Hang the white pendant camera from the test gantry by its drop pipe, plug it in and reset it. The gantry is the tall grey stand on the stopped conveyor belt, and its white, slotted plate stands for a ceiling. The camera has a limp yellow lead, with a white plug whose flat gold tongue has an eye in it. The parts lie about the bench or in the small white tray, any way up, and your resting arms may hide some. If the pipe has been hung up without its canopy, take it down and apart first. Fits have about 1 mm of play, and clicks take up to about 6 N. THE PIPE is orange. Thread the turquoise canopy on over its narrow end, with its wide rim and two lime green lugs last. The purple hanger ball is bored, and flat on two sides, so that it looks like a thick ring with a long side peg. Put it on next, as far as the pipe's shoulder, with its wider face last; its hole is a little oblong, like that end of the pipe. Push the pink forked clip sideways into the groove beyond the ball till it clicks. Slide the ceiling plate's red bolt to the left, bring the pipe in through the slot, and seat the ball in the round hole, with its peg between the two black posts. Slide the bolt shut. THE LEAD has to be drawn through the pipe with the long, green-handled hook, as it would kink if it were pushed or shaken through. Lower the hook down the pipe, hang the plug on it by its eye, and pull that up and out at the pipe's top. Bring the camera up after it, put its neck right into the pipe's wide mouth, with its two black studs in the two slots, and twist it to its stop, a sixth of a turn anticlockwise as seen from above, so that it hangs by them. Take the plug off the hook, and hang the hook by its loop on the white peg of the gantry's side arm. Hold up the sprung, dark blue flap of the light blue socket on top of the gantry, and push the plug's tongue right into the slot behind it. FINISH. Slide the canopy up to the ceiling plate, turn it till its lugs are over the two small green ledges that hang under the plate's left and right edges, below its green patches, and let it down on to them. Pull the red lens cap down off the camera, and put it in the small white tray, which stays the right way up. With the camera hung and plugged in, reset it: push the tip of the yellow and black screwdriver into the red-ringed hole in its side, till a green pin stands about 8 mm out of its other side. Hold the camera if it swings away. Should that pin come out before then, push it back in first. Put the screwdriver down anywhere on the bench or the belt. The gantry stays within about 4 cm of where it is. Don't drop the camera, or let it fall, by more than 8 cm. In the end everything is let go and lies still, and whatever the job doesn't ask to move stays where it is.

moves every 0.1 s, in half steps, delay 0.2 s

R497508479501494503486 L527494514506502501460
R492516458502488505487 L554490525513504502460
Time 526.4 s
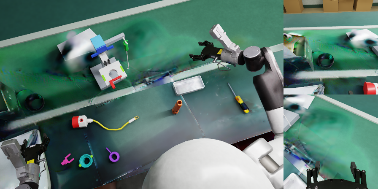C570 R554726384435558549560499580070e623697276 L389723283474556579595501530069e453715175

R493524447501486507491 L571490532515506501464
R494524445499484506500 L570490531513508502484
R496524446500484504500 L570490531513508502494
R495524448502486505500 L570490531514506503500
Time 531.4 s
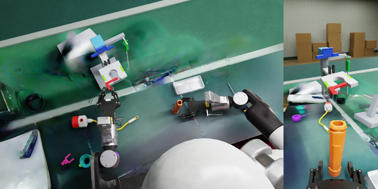C570 R535751321405532496496500600057e630694261 L462700327494501600600500506023e467720185

R491502500 L482498491
R491502500 L484498492
R489502499 L484498492
R492502498 L484498492
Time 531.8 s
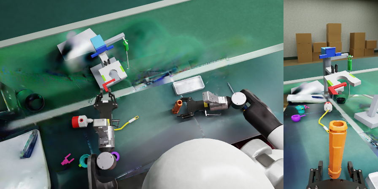C570 R533751321405532496496500600057e629694261 L459700326494500600600500506023e466720184

R495502497 L489498495
L493498496
L496498498
L496498500
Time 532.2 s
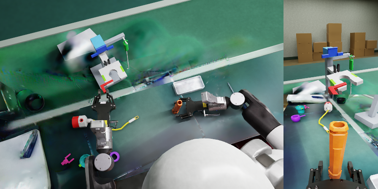C570 R532752321405532496496500600057e629695261 L458700325494500600600500506023e466719183

L496498500
L496498498
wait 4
R500500500500500500460 L507508472497504501540
R500500500500500500460 L515516445495508502540
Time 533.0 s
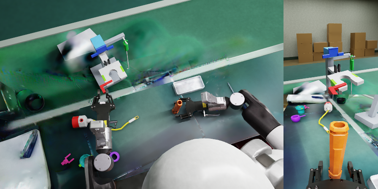C570 R532752321405532496496500600057e629695261 L457700325494500600600500506023e465719181

R500500500500500500460 L515520443495510502535
R500500500500500500473 L497528449491514504516
R500500500500500500475 L479538449486520506506
R500500500500500500475 L470538453487518507500
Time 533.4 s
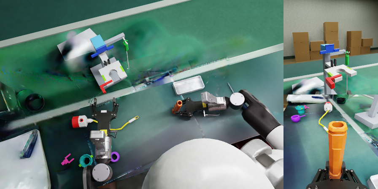C570 R532752321405532496496500600026e629695261 L459702316500503600600501500066e463716173

R500500500500500500475 L471540452487518507500
L470544449483520507500
L468542452485518508500
L468542452485518508500
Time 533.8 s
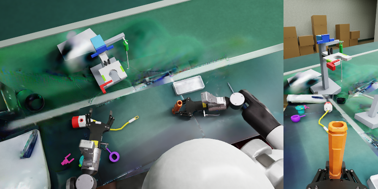C570 R532752321405532496496500600026e629695261 L454709306514512598599504485069e454710163

L468546448484520505500
L468540452486518506500
L468542452486518506500
L470544449486520506500
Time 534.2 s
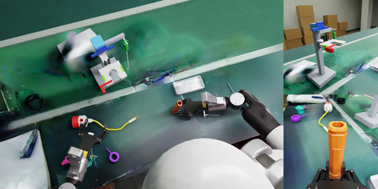C570 R532752321405532496496500600026e629695261 L448717296527522594595506471069e445702156

L468542452486518506500
L468540452486518506500
L468542448485520508500
L468540452486518506500
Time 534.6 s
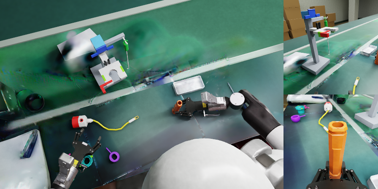C570 R532752321405532496496500600026e629695261 L443724286539532586590507457069e438694153

L468540452486518506500
L465540449486520506500
L467536454486518506500
L470538453486518506500
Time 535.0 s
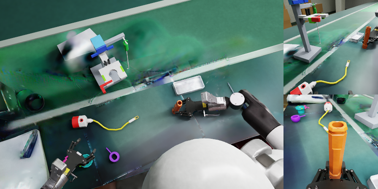C570 R532752321405532496496500600026e629695261 L438732276550542576582506443069e432688153

L471540452486520506500e476484512
L471538456488516505500
L481522475494508504500
L487520478492508503500
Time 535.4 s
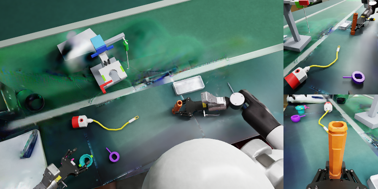C570 R532752321405532496496500600026e629695261 L432739266557551564573504432069e426684155

L488520476492510503500e474472512
L485520477494510504500e472468511
L487518478492508503500
L492514485495506502500
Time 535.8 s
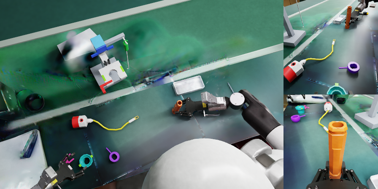C570 R532752321405532496496500600026e629695261 L429743262560554558568502427069e423681157

L493510487497504501500
L493510487496504500500e483478507
L493512487496504500500e480474508
L491512487495504502500
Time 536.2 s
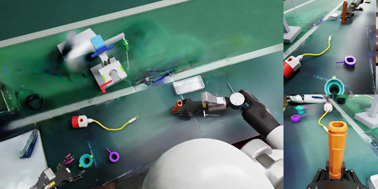C570 R532752321405532496496500600026e629695261 L427745259562557554565501424069e421679158

L494510490
L496506494
L500506496e495492502
L500504496e495492502
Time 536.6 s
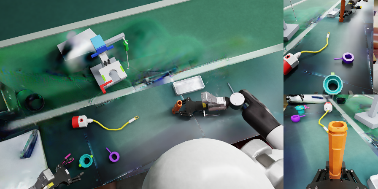C570 R532752321405532496496500600026e629695261 L426746257563558552564500423069e419676159

L499502497
hold
hold
L510514507499502502500
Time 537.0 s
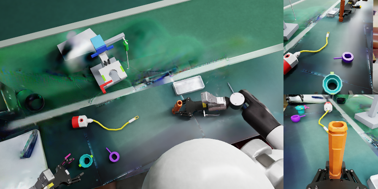C570 R532752321405532496496500600026e629695261 L426746257563558552564500423069e418676159

L521526515
L518516513
L516512513
L515516514e495504511
L520518514e494502512
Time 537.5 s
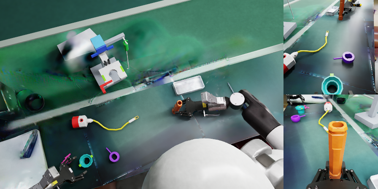C570 R532752321405532496496500600026e629695261 L428750259563559551563500422069e419679161

L510508507
L508506506
L510510507
L512510508
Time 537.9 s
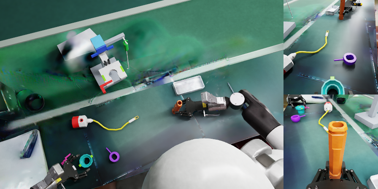C570 R532752321405532496496500600026e629695261 L431752261563559551563500422069e418679162

L510508507
L510508507
L510510507e494498508
L507506504e492494507
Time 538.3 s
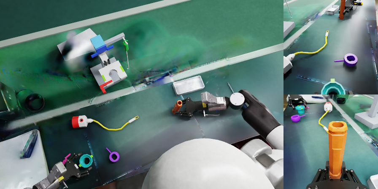C570 R532752321405532496496500600026e629695261 L433754263563559551563500422069e419681163

hold
hold
hold
hold
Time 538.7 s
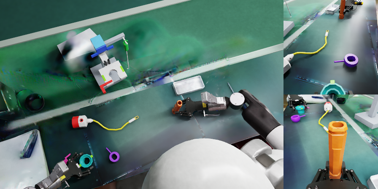C570 R532752321405532496496500600026e629695261 L434755263563559551563500422069e418681164

L500500500500500500460
L500500500500500500460
L500500500500500500460
L500500500500500500460
L500500500500500500460
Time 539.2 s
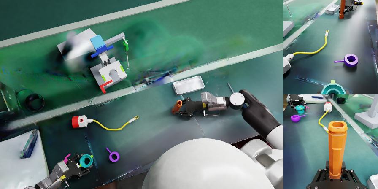C570 R532752321405532496496500600026e629695261 L434755263563559551563500422055e418681164

L500500500500500500460
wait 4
R489476504 L506456505
R479454505 L512412511502502501490
R471456508503504504490 L523416525506504505490
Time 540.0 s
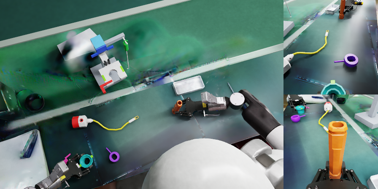C570 R532751321405532496496500600026e629695261 L434754263563559551563499423055e418680164

R468476506506508505490 L537446534506504505490
R464484504506510505490 L547456540507506504490
R477490502503506504490 L528470530507504504490
R474492503503506504490 L528470530508504502490
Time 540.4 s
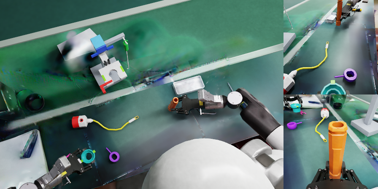C570 R526745322405530501500497600026e629695260 L440740268563559551562503421055e416674162

R465492507506510505490 L537464537507504504490
R458488503505510507490 L549454545509504505490
R474490503504506504490 L530472529506502501490
R474490503504506504490 L531472527506504501490
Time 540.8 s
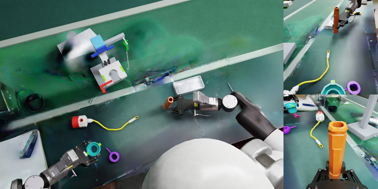C570 R520743323404528507506494600026e627698258 L447733275562558552560508420055e416676164

R466492505506510505490 L538466535507504504490
R458490503505510507490 L550454543511506505490
R472490502503506504490 L532472530507504504490
R473490504504506504490 L532470530506504501490
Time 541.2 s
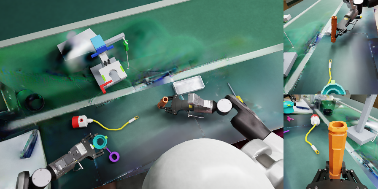C570 R514742324404524514512491599026e624701255 L454727282562557553558513419055e416680168

R465490507506510505490 L538466535505504503490
R457488505507510508490 L550456543509506505490
R474490503504506506490 L533470528508504502490
R474490503504506504490 L533468528508504502490
